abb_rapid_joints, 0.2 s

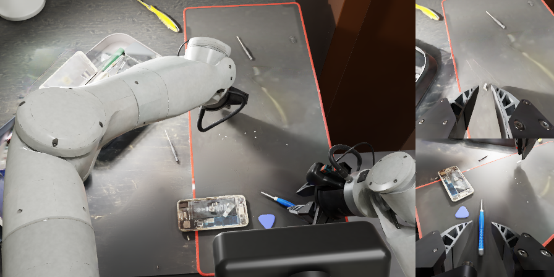R joints -102 -62 87 -123 -25 48 69, 330 -130 39, 31 49 -81, 85 -53 0, 36. L joints 5 -78 25 -60 -129 33 32, 582 19 36, 40 -13 -91, -31 -95 0, 24. Camera -38 73 910, 52 -3 -86, -6 -100 0
T_ROB_R: MoveAbsJ [-102.0,-62.0,87.1,-123.1,-25.2,48.0,69.3], vmax, fine, tool0;
T_ROB_R: g_MoveTo 36.2;
T_ROB_L: MoveAbsJ [5.2,-78.3,24.7,-59.5,-129.0,32.6,32.3], vmax, fine, tool0;
T_ROB_L: g_MoveTo 24.1;

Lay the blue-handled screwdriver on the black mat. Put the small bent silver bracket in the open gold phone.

T_ROB_R: MoveAbsJ [-102.6,-62.4,87.2,-122.6,-25.2,47.1,68.7], vmax, fine, tool0;
T_ROB_R: g_MoveTo 35.3;
T_ROB_L: MoveAbsJ [5.7,-78.7,24.9,-58.3,-128.4,33.0,31.0], vmax, fine, tool0;
T_ROB_L: g_MoveTo 25.1;
